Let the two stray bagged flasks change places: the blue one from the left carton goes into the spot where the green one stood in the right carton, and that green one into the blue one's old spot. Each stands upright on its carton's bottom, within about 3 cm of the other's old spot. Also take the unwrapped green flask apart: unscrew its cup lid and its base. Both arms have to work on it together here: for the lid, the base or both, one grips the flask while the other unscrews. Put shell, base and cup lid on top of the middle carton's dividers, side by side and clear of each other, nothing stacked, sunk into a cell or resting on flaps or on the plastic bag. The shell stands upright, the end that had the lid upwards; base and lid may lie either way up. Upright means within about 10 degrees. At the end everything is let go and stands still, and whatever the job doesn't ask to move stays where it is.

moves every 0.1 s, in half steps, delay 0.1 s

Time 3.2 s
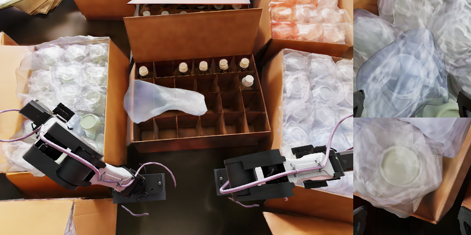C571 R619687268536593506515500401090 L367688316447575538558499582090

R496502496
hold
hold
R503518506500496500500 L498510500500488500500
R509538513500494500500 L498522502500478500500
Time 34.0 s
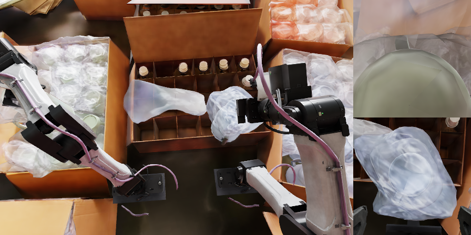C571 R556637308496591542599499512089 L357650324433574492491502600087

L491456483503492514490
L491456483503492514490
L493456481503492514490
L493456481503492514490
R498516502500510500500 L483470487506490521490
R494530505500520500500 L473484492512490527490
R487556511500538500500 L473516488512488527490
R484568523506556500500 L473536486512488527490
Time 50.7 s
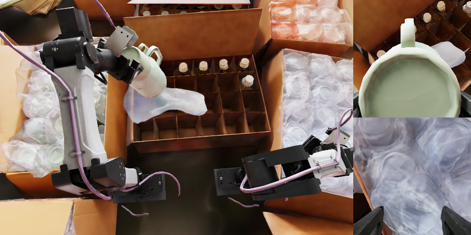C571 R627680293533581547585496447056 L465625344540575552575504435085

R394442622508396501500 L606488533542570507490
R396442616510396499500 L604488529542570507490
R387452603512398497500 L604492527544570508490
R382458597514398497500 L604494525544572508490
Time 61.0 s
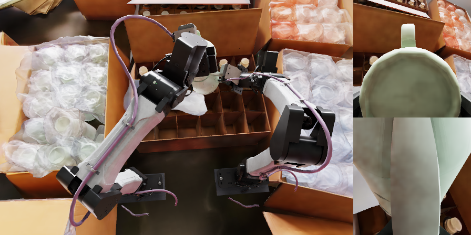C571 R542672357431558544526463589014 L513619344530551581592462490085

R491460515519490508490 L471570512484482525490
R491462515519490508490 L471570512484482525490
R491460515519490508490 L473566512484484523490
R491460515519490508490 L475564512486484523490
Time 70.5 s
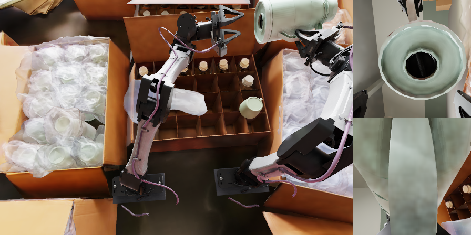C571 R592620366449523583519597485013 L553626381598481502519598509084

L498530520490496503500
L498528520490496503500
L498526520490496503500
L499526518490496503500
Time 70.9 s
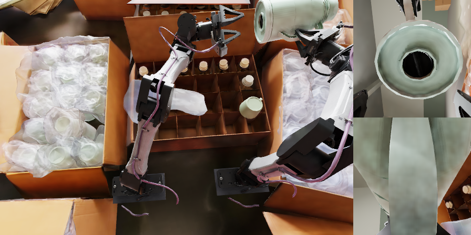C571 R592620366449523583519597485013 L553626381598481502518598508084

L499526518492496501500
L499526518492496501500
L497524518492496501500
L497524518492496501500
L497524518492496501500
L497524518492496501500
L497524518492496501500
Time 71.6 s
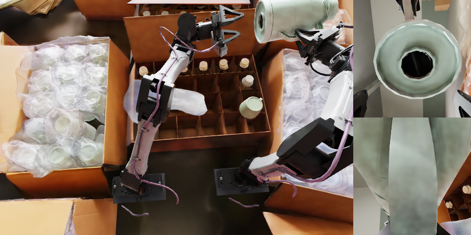C571 R592620366449523583519597485013 L553627381598482502518598507084

L497522516492496501500
L497514514494496502500
L497504510
L498500506
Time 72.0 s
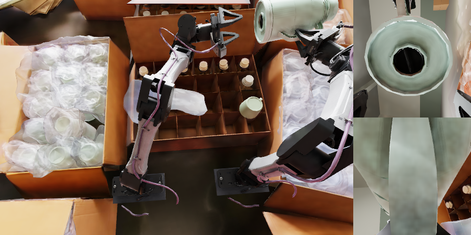C571 R592620366449523583519597485013 L553630382598483503517598505084

L498498506
L498498506
L498498504
L498498504
L498496504
L498498504
L502496502
L506494500
L512492499
L516490497498496500500
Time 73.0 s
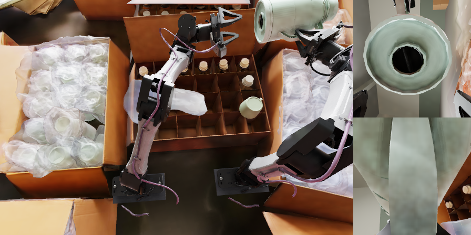C571 R592620366449523583519597485013 L553630383598483504517598504084

L518488495
L521484494
L525480488
L525478486
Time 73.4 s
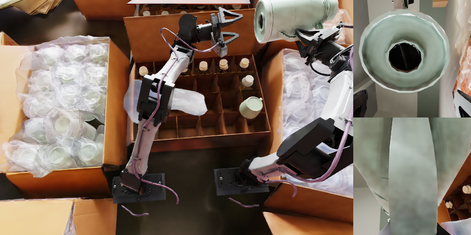C571 R592620366449523583519597485013 L554631384598484506516599503084

L525476488
L525476492
L523476494
L524484496
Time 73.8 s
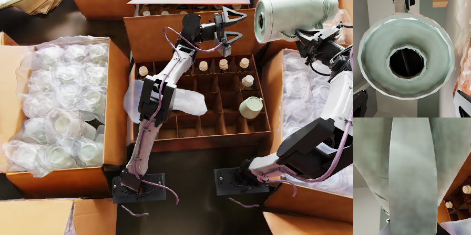C571 R592620366449523583519597485013 L557627383598483506517598505084

L526496496
L526504498
L526506498
L528504498
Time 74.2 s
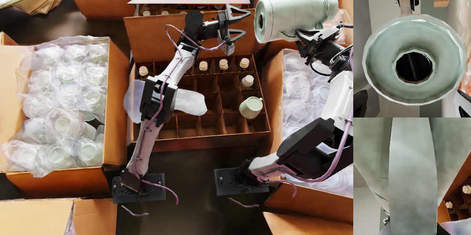C571 R592620366449523583519597485013 L559627383598483506517598505084

L526502498
L526500496
L526500496
L524500498
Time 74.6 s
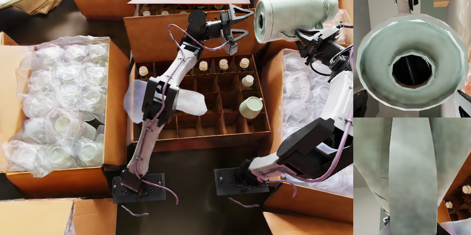C571 R592620366449523583519597485013 L562626383598483506517598505084

L526500498
L528500498
L526502498
L526502496
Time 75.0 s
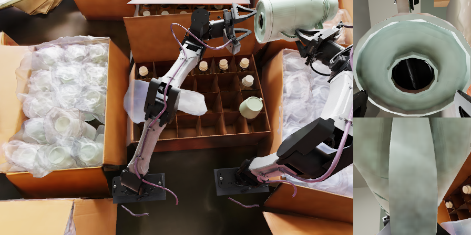C571 R592620366449523583519597485013 L564626383598483506517598505084

L526502496
L526502496
L526500496
L528502496
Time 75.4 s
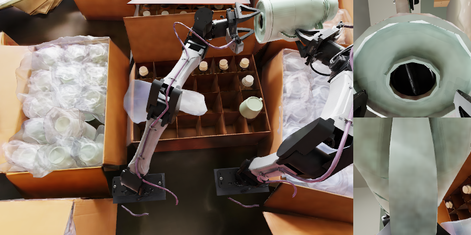C571 R592620366449523583519597485013 L566625383598483506517598505084

L526502498
L526504498
L528504498
L526504496
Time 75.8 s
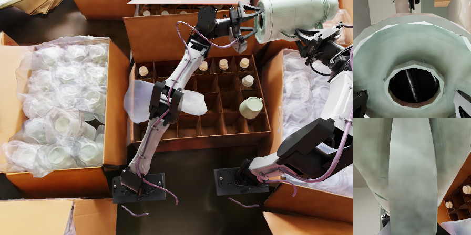C571 R592620366449523583519597485013 L569625384598482506517598505084

L526504496
L528506496
L526504496
L528506496
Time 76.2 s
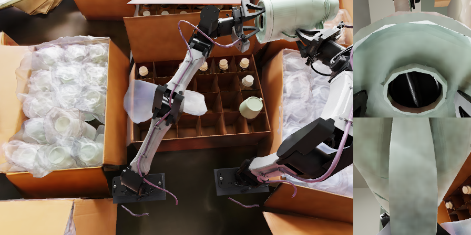C571 R593619366450523583520597485013 L571624384598482506518598506084

R496502502 L531508492494496503500
L529508492496498504500
L525506492
R494502500 L523506490
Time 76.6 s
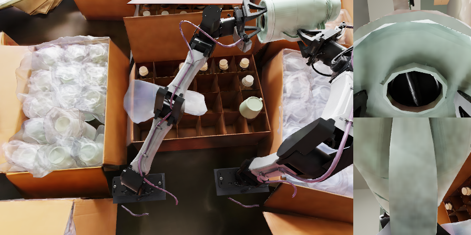C571 R594620366451523584520597485013 L572624385598483508517598505084

R494500500 L521504490
R494500500 L521504490
R494500500 L521504490
R494500500 L521504490
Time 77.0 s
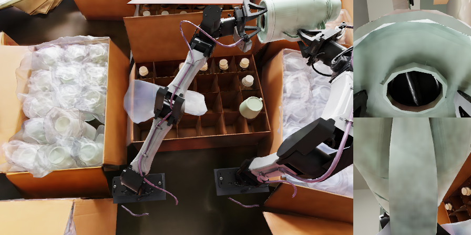C571 R594620366451523584520597485013 L572624385598483508516598506084

R494500500 L521504490
R494500500 L500500500500500500500
R492500499 L500500500
R490500499
R492500499
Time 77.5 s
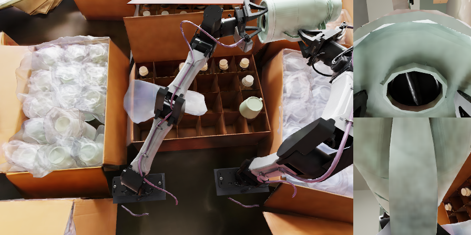C571 R594620366451523584520597485013 L572624385598483509516599505084

R492500499 L498500500500500500460
R490500499 L498500500500500500460
R492500499 L500500498500502500460
R492504501 L498496498502502500460
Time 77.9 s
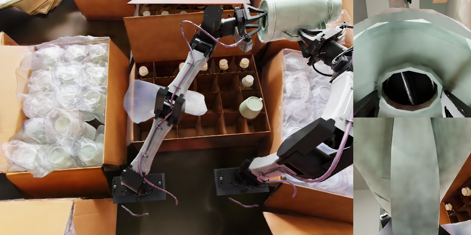C571 R594619366451523584520597485014 L572625385598484509516599504059

R492504501 L498496498502502500460
R492504501 L498496498502502498460
R492504499 L498496496
R492504501 L498496498
R492504501 L498496498
R492504501 L498496498
R492504501 L498496498
R492504501 L498496498
R492504499 L498496498
R492502499 L498496498
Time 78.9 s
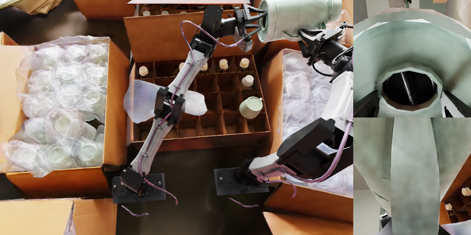C571 R594619366451523584520597485014 L572625385598483509516599504059

R494504500 L498496498
R494504500 L498496498
R494504500 L500496496
R494504500 L498496498
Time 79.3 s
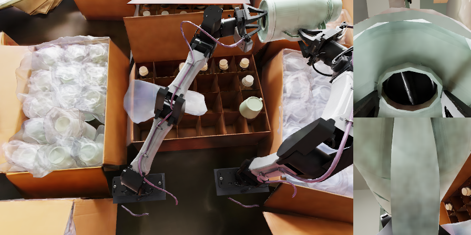C571 R594619366451523584520597485014 L572625385598483509517598505059

R494504500 L500496498
R494504500 L500496496
R494504500 L500498496
R494504500 L500498496
R496504500 L500498496
R496504500 L500498496
R496504498 L502498496
R496504498 L502498496
R496504498 L502498496
R496504498 L502498496
R496504498 L502498496
R498504498 L502498496
R498504498 L502498496
R498504498 L500512496490504499490
R498504498 L500526496480506498490
R496504500 L496522496456510496490
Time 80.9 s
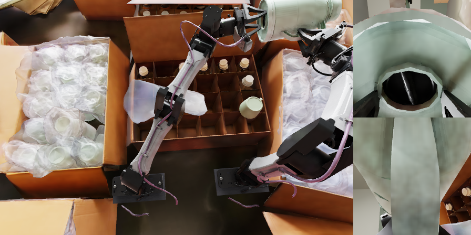C571 R593619366451523584520597486014 L572625385598482509518598503059

R498504500 L494514498436512497490
L492506499408518496490
L492498497388522497490
R504502498 L490494497374524494490
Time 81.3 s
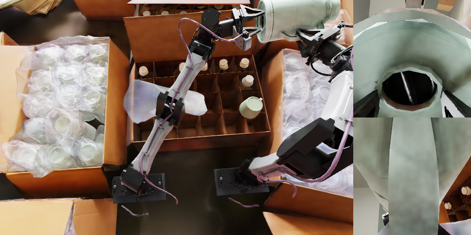C571 R592619366450523583521597486014 L571626385598481508521591464059

R506502498 L488490497368526491490
R506502500 L486488497364526489490
R506502500 L486486497364524489490
R508502501 L484486499366522489490
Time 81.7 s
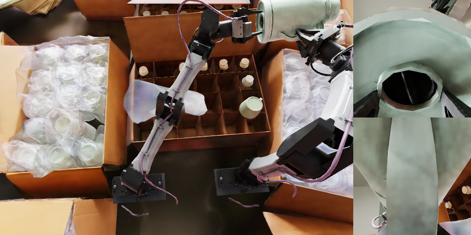C571 R592619366449523583521597486013 L571627384598482507516557419059

R508504501 L484486499366522489490
R510504501 L482484501367520487490
R510504501 L480484502367518487490
R510504501 L478484504371516487490
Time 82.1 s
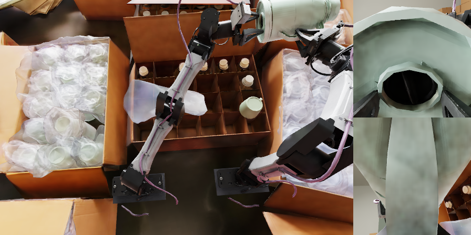C571 R592619366448522583521597487013 L571627384598483505504496400059

R512504501 L473486506377512488490
R510506499 L471486506395508489490
R510506499496504502490 L469486506410502491490
R510506499496504502490 L441492505440496493490
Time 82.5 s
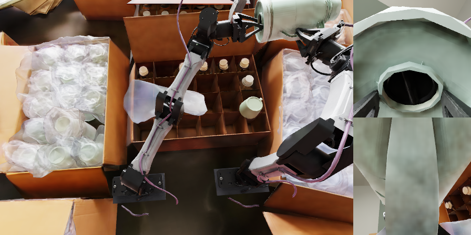C571 R592619366449522583521597487013 L570627383599483503493445417059

R510506499496504502490 L415498503464490495490
R510506501 L402502500482486495490
R514504501498506500490 L388506501492482495490
R516504501498506500490 L390506501496480496490
